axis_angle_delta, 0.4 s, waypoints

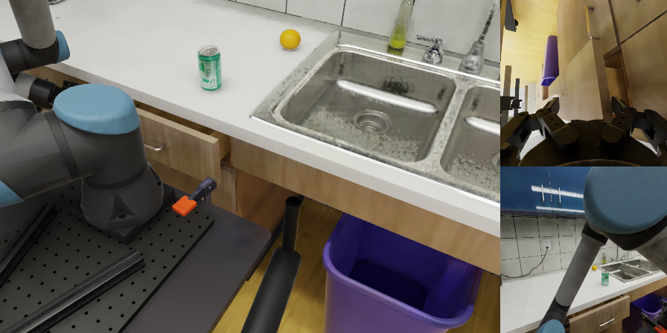R 260 386 -88, 48 -77 -43, 87 49 9, 85. Camera -345 -482 586, 63 37 -68, 51 -86 0

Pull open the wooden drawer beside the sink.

position: -3.5 -0.3 -0.3; rotation: -0.83 0.54 0.11 0.5; gripper: 8.5
